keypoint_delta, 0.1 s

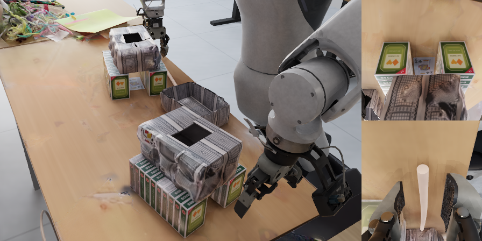R -59 611 1285, 11 96 -27, 94 0 35, 40. L 175 488 448, -8 99 7, -73 -1 -69, 121. Camera 630, 3 58 81, 100 -5 0

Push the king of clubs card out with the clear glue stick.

R500502500505500503497500499 L500500500500500500501501500
